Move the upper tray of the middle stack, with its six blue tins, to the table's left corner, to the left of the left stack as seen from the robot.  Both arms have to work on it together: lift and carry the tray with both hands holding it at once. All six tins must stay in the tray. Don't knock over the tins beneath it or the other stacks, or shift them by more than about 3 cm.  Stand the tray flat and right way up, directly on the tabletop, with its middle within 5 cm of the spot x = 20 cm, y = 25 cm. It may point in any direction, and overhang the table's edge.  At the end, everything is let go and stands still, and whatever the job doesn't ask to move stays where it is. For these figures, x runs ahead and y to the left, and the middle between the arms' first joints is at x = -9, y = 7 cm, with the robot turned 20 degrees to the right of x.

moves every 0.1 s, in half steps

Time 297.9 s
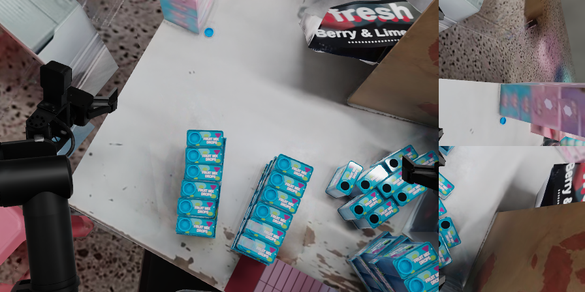C579 R599696287494582557599497515107e628652184 L436728334528558577593502465107e434695209

R500500500502498499500 L511496494
R497500499502496499500 L519492487499498498500
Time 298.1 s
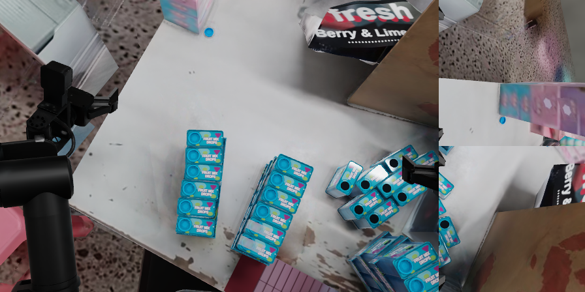C579 R599696287493582557599497516107e628652184 L437727334527558577594502465107e435695209

R497500497503490497500 L538484475496496495500
R497502497504486494500 L552480466496494493500e497496472
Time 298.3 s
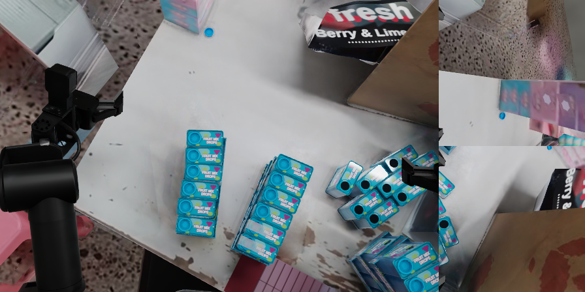C579 R599696287492581558598495521107e628652183 L441725331527558577594499467107e436696207

R492502496506482494500e501486479 L574468457497494491500e500496462
R490502495508476493500e505478475 L584466443493494492500
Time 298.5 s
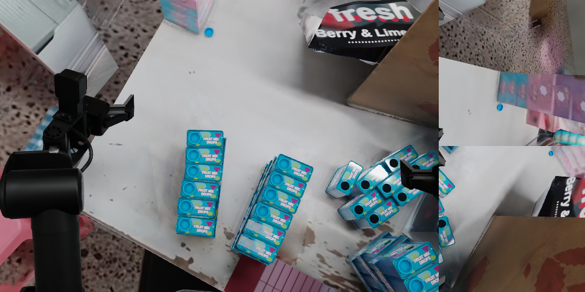C579 R598696287489579560596492528107e628651181 L448722326526559576595496470107e437695203

R487504492504466488500 L601460437494494487500
R480508490501458485500 L607456435494494487500
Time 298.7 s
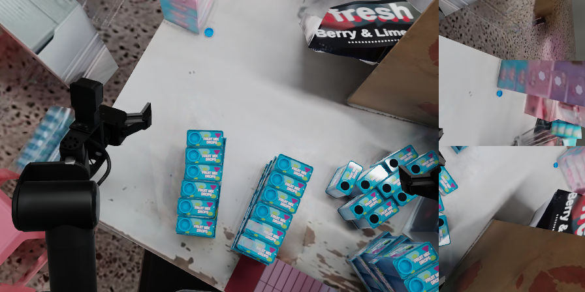C579 R596696286485579560591487540107e629647180 L458718320527560575596492473107e443695199

R476508491498450482500 L608458433492496490500e539496466
R473512488496446480500 L611458434492496490500e515494474
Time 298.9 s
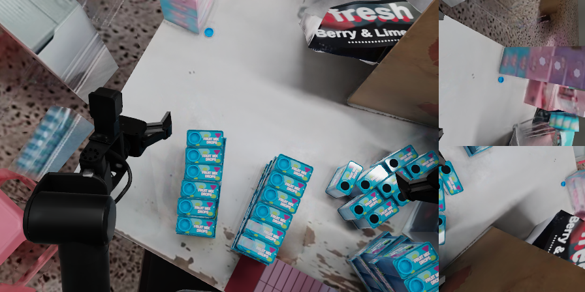C579 R594697286479580556580481556107e631641180 L469714313527561574596487476107e447695196

R473512490494446481500 L608464433491500490500
R471514489492448482500 L604468432489504493500
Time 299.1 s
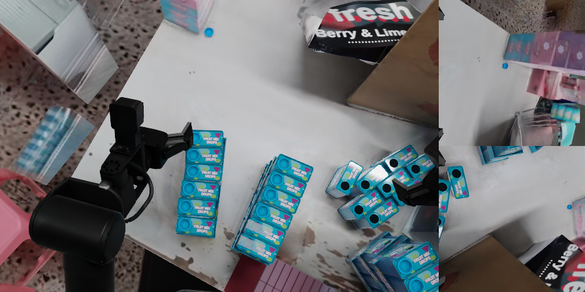C579 R591698285474583550566478572107e633635183 L480711306529563572596484476107e448695195

R470514493492448482500 L601474435488508496500
R468514494491446484500 L594480440489510497500
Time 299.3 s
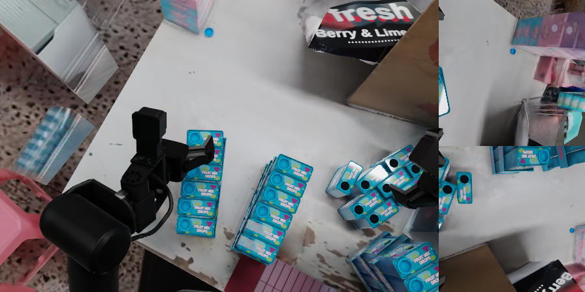C579 R587699284470586542549476584107e635631187 L490709299531566568595481475107e449695195

R469514495491446484500 L587486444487514500500
R470514497491448484500 L583492445486518502500
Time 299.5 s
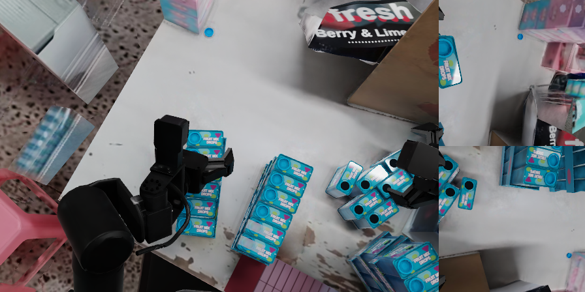C579 R584700284468589533530477592107e636626193 L499707293535570563593480471107e449695198

R463516497489446485500 L570502452487522506500
R461518496489446487500 L566508451488524508500
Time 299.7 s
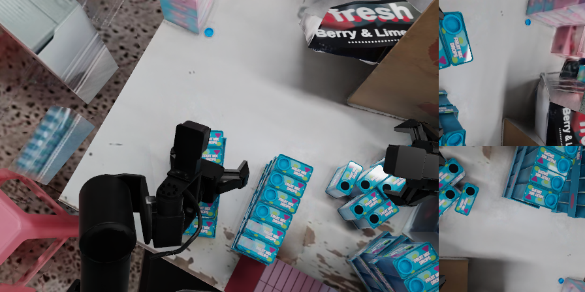C579 R580701284467591523510479597107e637622201 L506708287537573557591481464107e450696202

R458520495490446489500 L560512451487526511500
R456522495490444489500 L559516449487530513500e481504563
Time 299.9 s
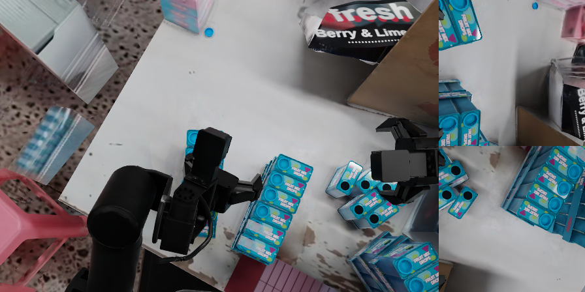C579 R575703284467593513490482598107e636617210 L512709282540577549588482457107e450697207

R454522496490444489500 L549522452489530516500e483502558
R451524497489444491500 L548522446489528516500
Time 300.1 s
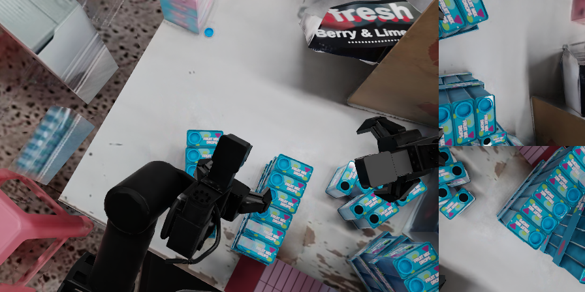C579 R570705283468595503469487594107e633613220 L517711277540582542585485449107e446697214

R446526497487444494500 L542520448492526515500
R443524500488446496500 L532520449496524518500
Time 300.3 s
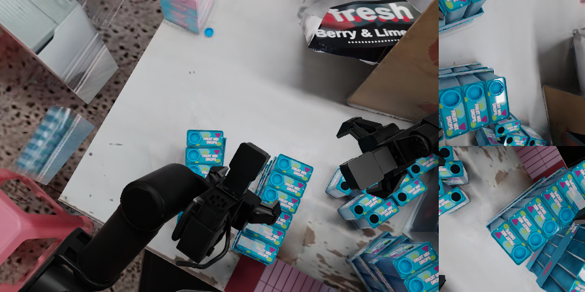C579 R564707283470595492451491587107e628610231 L521712271539585536581487443107e437694225

R437526500489446497500 L530514450497522518500e419440655
R435528500489444497500 L524514452502520518500e453430650
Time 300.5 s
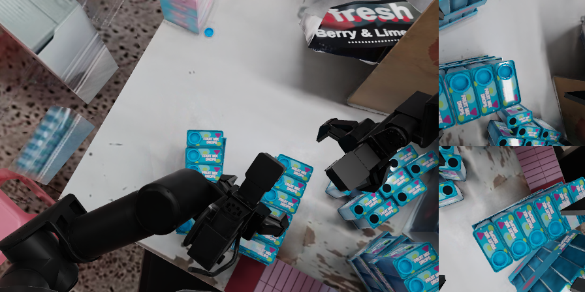C579 R557710283473595483434495575107e622609242 L524714266536588532578490438107e430688240

R437528502489450499500 L522512453502518518500
R442526502491456499500 L520510453501518516500
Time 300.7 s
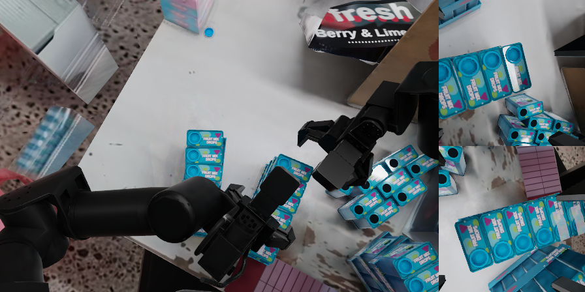C579 R551712283477594475422498563107e615611250 L527715261533590529575494434107e429682253

R452520501492464501500 L516508465504514513500
R458516501494470500500 L513506470504510511500
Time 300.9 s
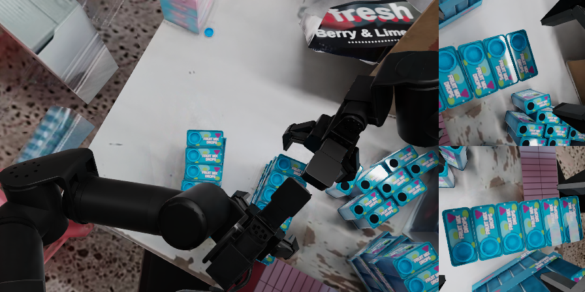C579 R546714282481593470415500552107e610612256 L528715257531591529572497431107e431676261

R472512503496480499500 L510504478503508508500
R477508501496486501500 L506502487502506506500
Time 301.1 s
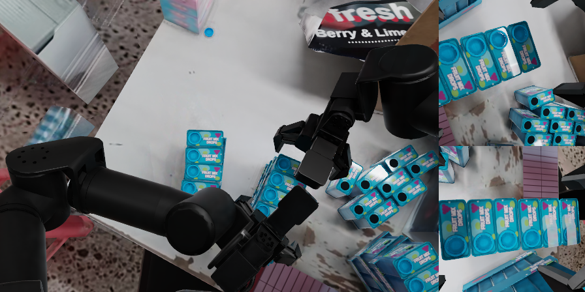C579 R544715283483593467412500547107e606614259 L529716255529591528570499429107e434673266

R490504501498492501500 L502502493e511482520
R496502499
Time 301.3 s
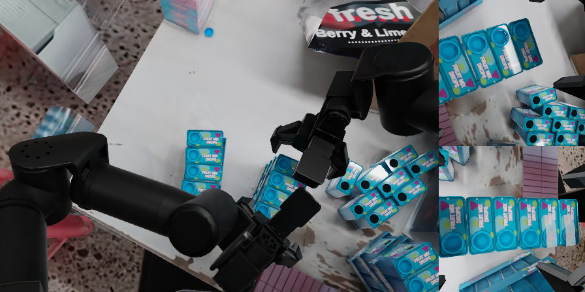C579 R543716283483593466411501545107e605614260 L529716255529592528570500429107e435671267

hold
hold
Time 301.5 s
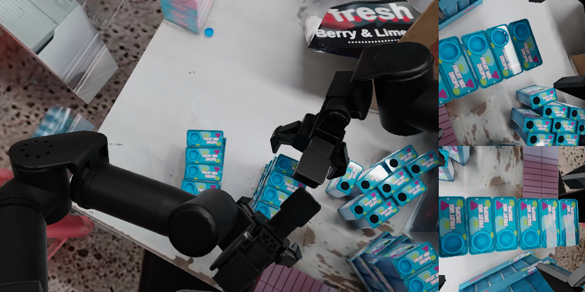C579 R543716283484593466411501545107e605615260 L529716255528592528570500429107e435671268

hold
R499508503
R499516504498500501500
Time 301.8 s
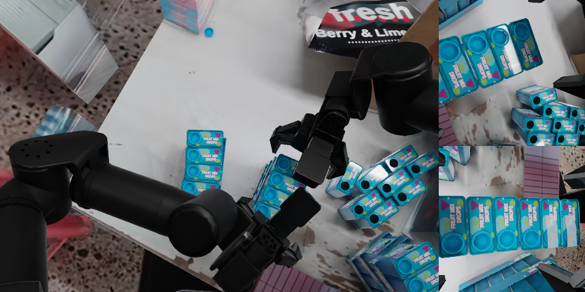C579 R543717283484593466410501544107e604615261 L529716255528592528570500429107e435671268

R497536505495500504500
R496550508491500505500
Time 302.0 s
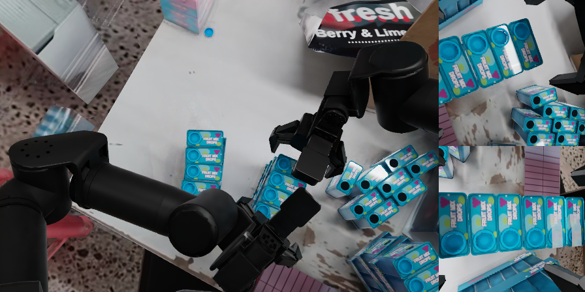C579 R543720284483592464410500544107e602619262 L529716255528592528570500429107e435671268

R498568507489500504500
R496578508489500506500
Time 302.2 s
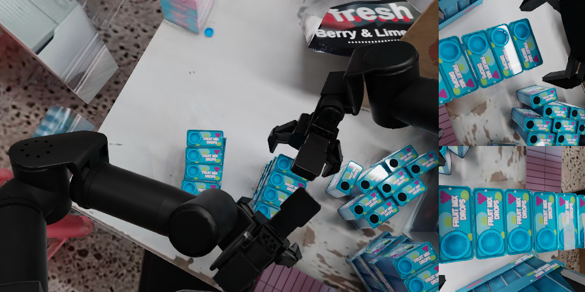C579 R542727284481590460410500544107e599625264 L529716255528592528570500429107e435671268

R496572501491500505500
R497564499492500503500
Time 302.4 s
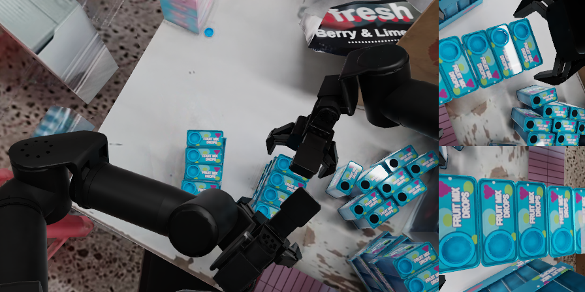C579 R542733285480589458410500543107e596630265 L529716255528592528570500429107e435671268

R495550497494500502500
R494542496497500503500
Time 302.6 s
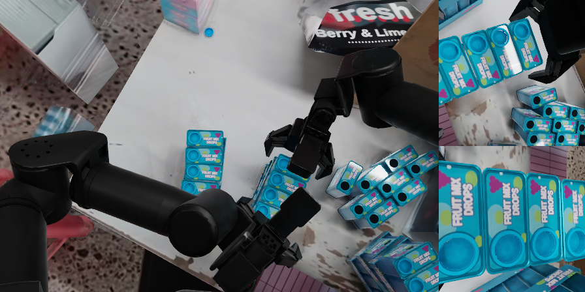C579 R542739284479587456410501543107e593636265 L529716255528592528570500429107e435671268

R494530496
R496522495498500501500
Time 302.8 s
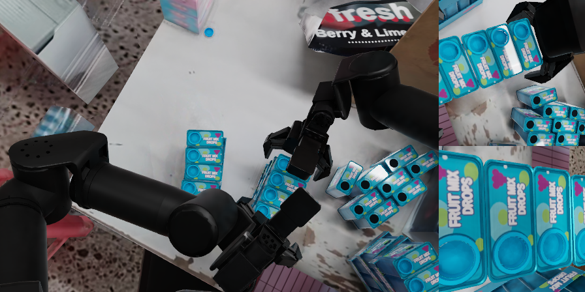C579 R542742284479587455410500543107e592638265 L529716255528592528570500429107e435671268

R497510497
hold
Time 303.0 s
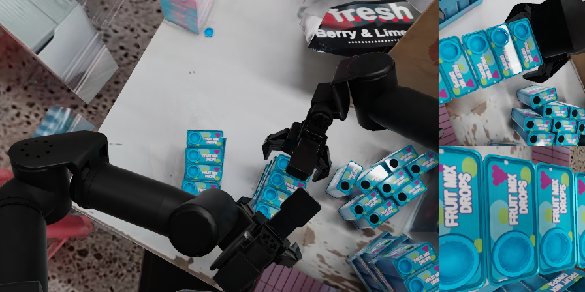C579 R541743283479587455410500543107e591639265 L529716255528592528570500429107e435671268

hold
hold
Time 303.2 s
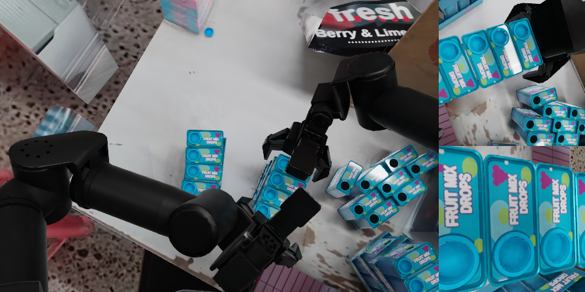C579 R541743283479587455410500543107e591639266 L529716255528592528570500429107e435671268

R498500501498500501466
R498500501498500501466
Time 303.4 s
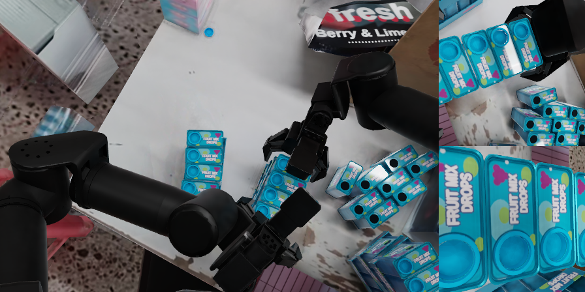C579 R541743284479587454410501543094e591640266 L529716255528592528570500429107e435671268

R500500500500500500473
R500500500500500500486
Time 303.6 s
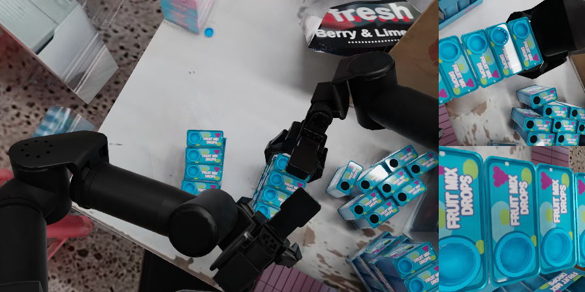C579 R541743284479586454410501543088e590640266 L529716255528592528570500429107e435671268

R500500500500500500486
R501500502500500500486
R505500503500502500490
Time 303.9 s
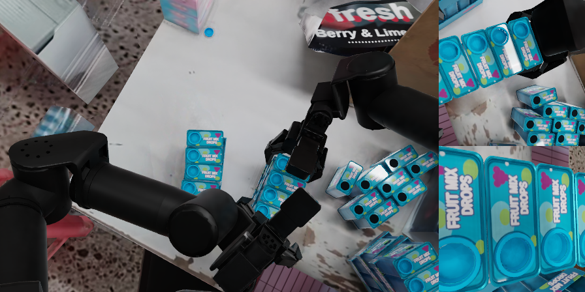C579 R541743284479586454410501543088e590640266 L529716255528592528570500429107e435671268

R508498504500504500490
R520498508500510500490
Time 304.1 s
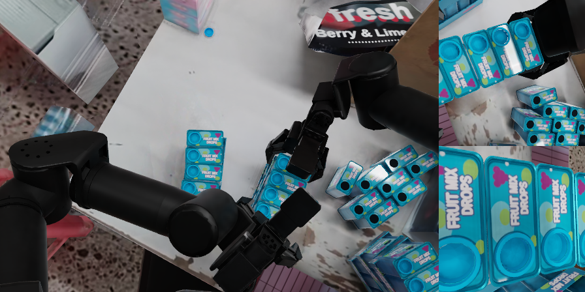C579 R542743284478586455410501544088e591640265 L529716255528592528570500429107e435671268

R527498512500514500490
R535498516500518500490
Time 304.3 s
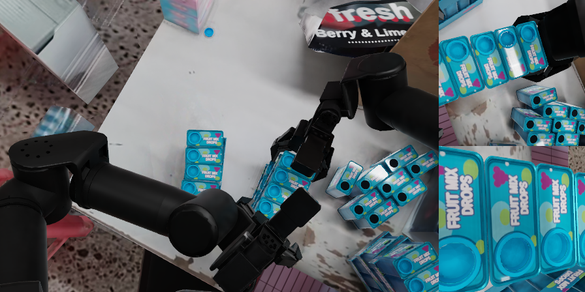C579 R544743285477586455412501547088e593640265 L529716255528592528570500429107e435671268

R540498518502520499490
R539498517502518499490
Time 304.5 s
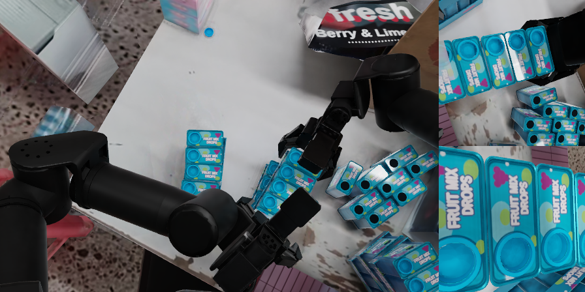C579 R549743286473586457416501554088e596639263 L529716255528592528570500429107e435671268

R535498516502516499490
R523498511500512500490
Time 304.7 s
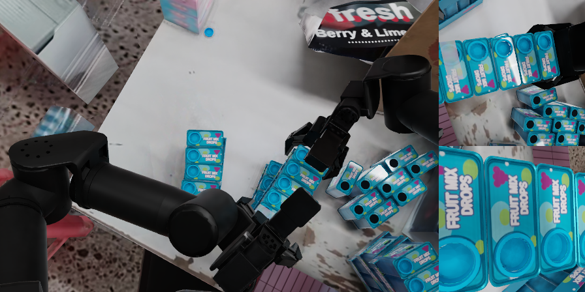C579 R551743287472586459418501557088e598639262 L529716255528592528570500429107e435671268

R516498510500508500490
R508498506
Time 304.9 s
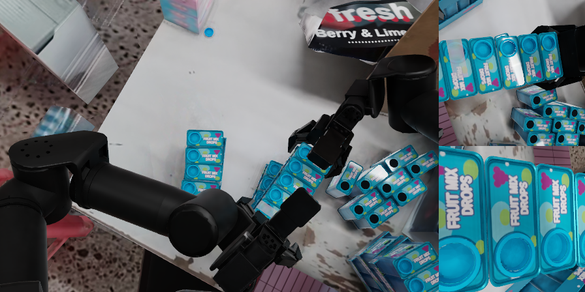C579 R553742288470587460420501560088e598639262 L529716255528592528570500429107e435671268

R505498503
hold
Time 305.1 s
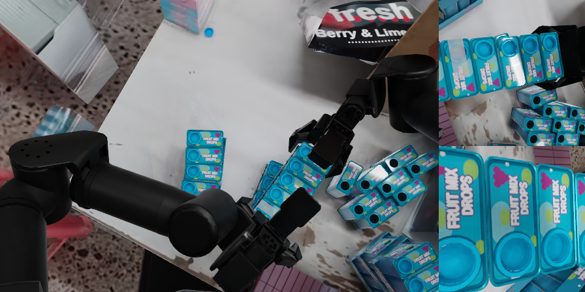C579 R553742288470587460420501560088e599639262 L529716255528592528570500429107e435671268

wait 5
L499508496
L496516493499498498500
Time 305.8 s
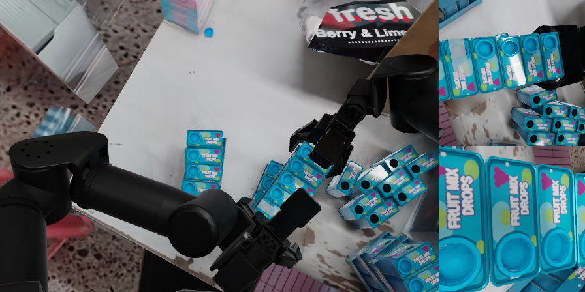C579 R553742288470586460420501560088e599639262 L529717254529591529570500429107e434671267

L487536487497496497500
L482552483495494497500e473502490
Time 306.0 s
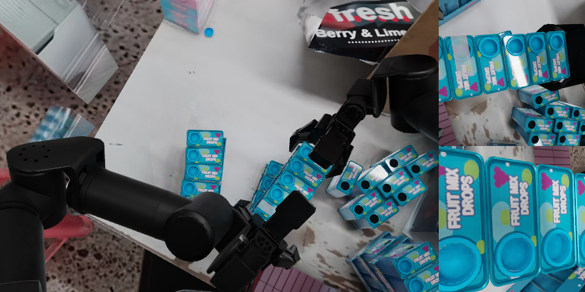C579 R553742288470586460420501560088e599639262 L529720253530591528571498430107e432672266

L477568476495492497500e473508482
L475578477497490499500
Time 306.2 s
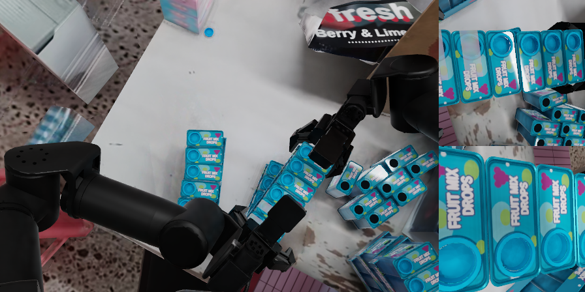C579 R553742288470586460420501560088e599639262 L527727251531591528573496432107e430673264

L478578478500490500500
L486568484502490499500
